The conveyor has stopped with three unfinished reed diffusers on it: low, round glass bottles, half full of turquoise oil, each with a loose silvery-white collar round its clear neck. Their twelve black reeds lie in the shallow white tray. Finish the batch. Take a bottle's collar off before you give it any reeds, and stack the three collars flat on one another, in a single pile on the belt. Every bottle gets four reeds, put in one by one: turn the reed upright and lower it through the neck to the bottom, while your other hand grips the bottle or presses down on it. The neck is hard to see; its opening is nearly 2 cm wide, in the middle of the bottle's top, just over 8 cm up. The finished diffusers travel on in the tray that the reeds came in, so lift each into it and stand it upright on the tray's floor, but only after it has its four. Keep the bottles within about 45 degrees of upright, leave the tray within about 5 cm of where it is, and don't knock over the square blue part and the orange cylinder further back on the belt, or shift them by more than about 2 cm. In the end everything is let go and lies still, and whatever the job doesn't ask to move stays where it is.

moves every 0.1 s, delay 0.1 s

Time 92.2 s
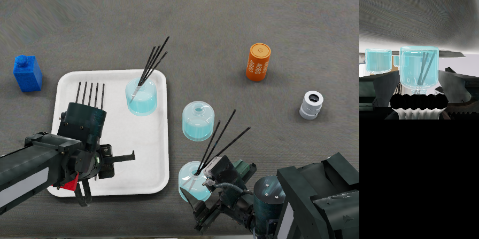C557 R503708353428526565433502426068 L455708359500588547400501497013

R501507498 L495520509504502502500
R502507498 L497506506
R502507498 L500498504
R501507498 L500498502
R501507498
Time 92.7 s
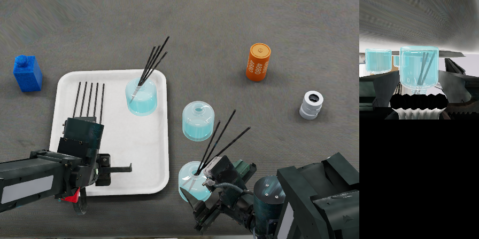C557 R503708353428526565433502426068 L453713361499587549400500499013

R501507498
R502507498
R502507498
R501507498
R501507498
R501507498 L500508500
R502507498 L500517500
R502507498 L500519500
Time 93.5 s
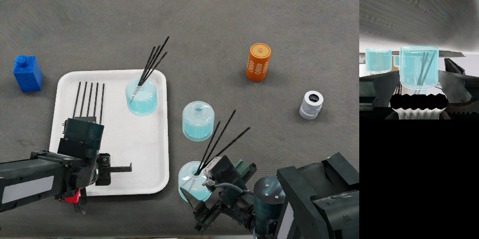C557 R503708353428526565433502426068 L453716361499587550400500499013

R501507498 L500515500
R501507498 L500508501
R502507498 L500508497
R502507498 L499508495497501500487
R501507498 L499508494497501501487
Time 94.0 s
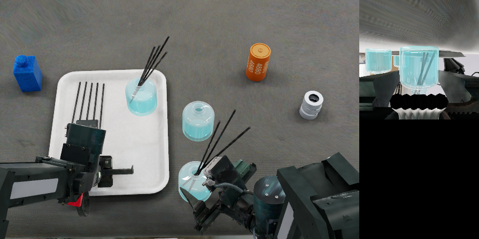C557 R503708353428526565433502426068 L454717363500585552400500499005

R501507498 L499508493496500501500
R502507498 L499508493496500501500
R501507498 L499507494497500500500
R501507498 L499507495
R501507498 L500498495
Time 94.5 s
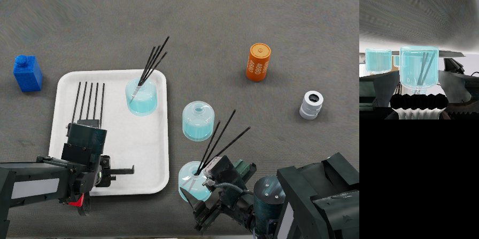C557 R503708353428526565433502426068 L454717363499585552400500499002

R502507498 L500490495
R502507498 L503467493492493493499
R501507498 L507446496489485485499
R501507498 L513428496484475477499
R501507498 L515422494480469472499
R501507498 L523423488477466471499
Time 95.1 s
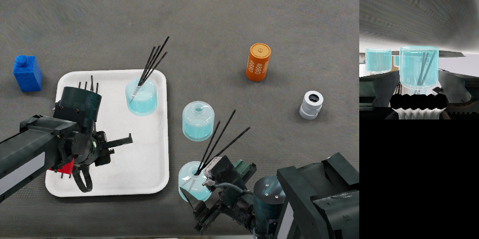C557 R503708353428526565433502426068 L458693362510593537406521473002

R502507498 L529424486476466471499
R501507497 L538429484476466471499
R501507498 L545435483475466470499
R502507498 L552439483475466470499
R502507498 L556441485475466470499
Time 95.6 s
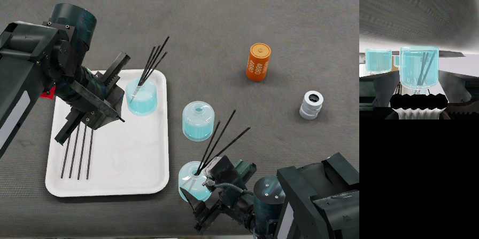C557 R503708353428526565433502426068 L476659359540590519450539423002

R501507498 L559448486475466470499
R501507498 L559454487475466470499
R502507498 L553462490475465470499
R501507497 L548466495477465470499
R501507498 L532473499482470473499
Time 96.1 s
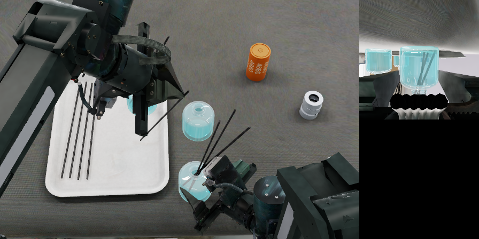C557 R503708353428526565433502426068 L502641355567572519512514402002

R501507498 L520479501486475477499
R501507498 L509485502492485486499
R501507498 L504488503497493493499
R502507498 L501491501500498497499
R501507498 L500493499
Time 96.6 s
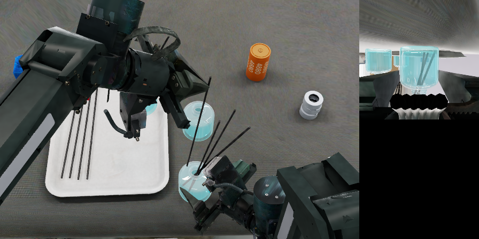C557 R503708353429526565433502426068 L508638355574562526534499406002

R501507498 L500493499
R501507498 L500492499
R501507498 L500494499
R501507497 L500496500
R501507498 L500497500
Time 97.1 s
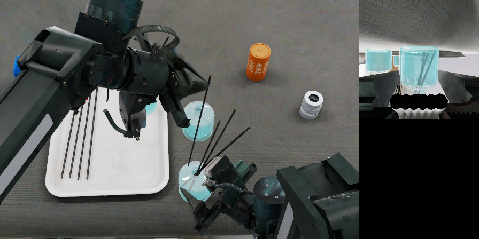C557 R503708353429526565433502426068 L508636355575561527535499406002

R502507498
R502507498
R501507498
R501507498 L508505500
R502507498 L515509500
R501507498 L512512501
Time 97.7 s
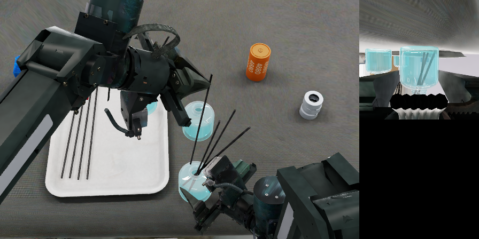C557 R503708353429526565433502426068 L510636355576559527534499406002

R501507497 L505514502
R502507498 L499516502
R501507498 L498517503
R501507498 L497521502
R501507498 L497523502
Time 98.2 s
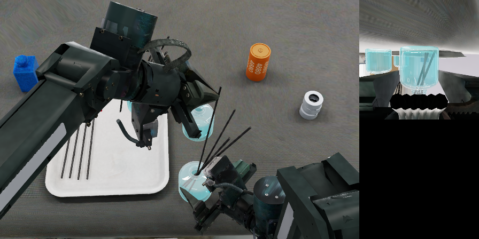C557 R503708353429526565433502426068 L511644354575560526534498406002

R501507498 L496530501
R501507498 L496534501
R501507498 L497530501
R501507498 L498524501
R501507498 L498516501
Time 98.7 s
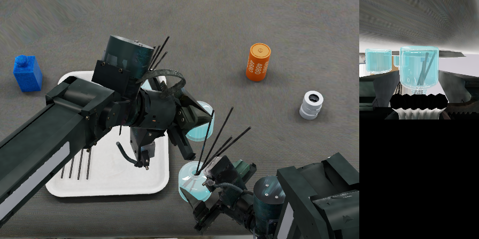C557 R503708353429526565433502426068 L510658354575561526535498406002

R501507498 L499511501
R502507498 L499505501501500500514
R501507498 L499503501501500500512
R501507498 L499503500500500501509
R501507497
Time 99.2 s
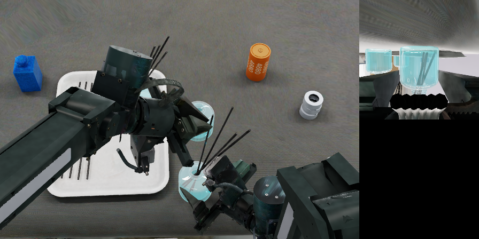C557 R503708353429526565433502426068 L509661354575560526534498406013

R501507498
R501507498
R501507498 L484501498504505505500
R501507498 L469502496507510510500
R501507498 L455505497514520518500
R501507498 L452508496518529524500
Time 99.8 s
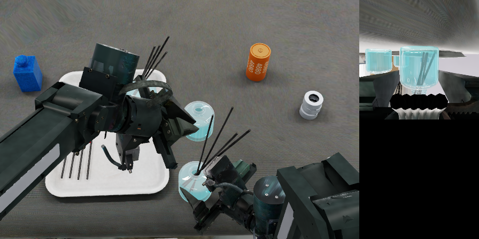C557 R503708353429526565433502426068 L500661353571566524524509403013

R502507497 L447515497520533528500
R501507498 L442523498520534530500
R501488498 L437526502520534531500
R501469498 L436526504521535531500
R488454509 L436528506521535531500
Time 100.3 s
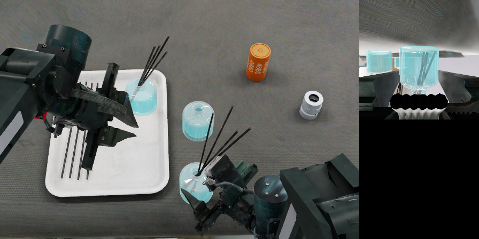C557 R504707351431533564432498427068 L473668354547587517465536414013

R474441523505499502490 L437530508521535531500
R460455535507499502490 L439530510521534531500
R452473540505499502490 L441528513523534530500
R450485542504501502490 L446529515523534530500
R450484543504501503490 L449530516523534530500
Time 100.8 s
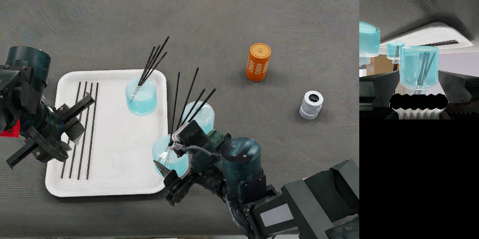C557 R486696365430534563433500426068 L445683356516595528414527457013

R449481545505501504490 L457531517523535530500
R449480546505501504490 L462531517524534530500
R460493536505501504490 L474532515517523519500
R470505526504500504490 L482532514509511509500
R484501516504500504490 L491520510504503503500
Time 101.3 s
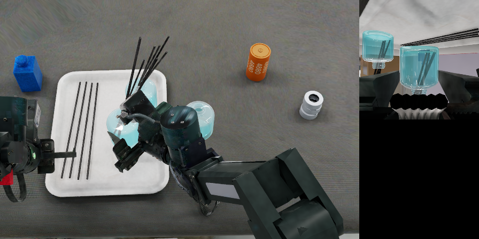C557 R466701380430534563433500426068 L429700360500588548400500499013

R493488510505501504490 L498508504
R495474508507500505490 L501499503
R494472509508500506490 L501499502
R494472508508500506490
R494472508508500506490
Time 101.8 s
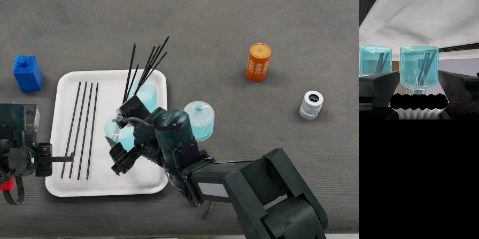C557 R465703381431535563432499426068 L428703361500587549400500499013

R495478506506500504490
R497486503504500503490
R499494501
R500498500
hold
